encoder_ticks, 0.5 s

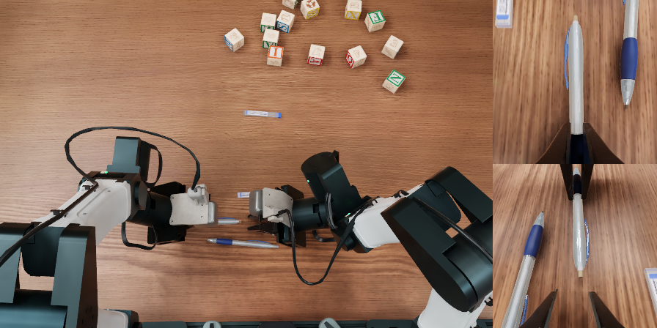R joints 35 109 29 31 -45 -37, 208 32 16, -2 83 -55, 100 -1 -5, 21. L joints -5 93 35 -30 34 85, 212 143 16, -1 -56 -83, -100 -1 2, 10. Camera 30 54 898, 32 -1 -95, -1 -100 0
2443,3286,2376,2396,1535,1628,21,1994,3101,2441,1704,2435,3017,10

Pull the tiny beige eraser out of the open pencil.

2472,3303,2405,2409,1568,1649,22,1994,3101,2441,1704,2435,3017,8
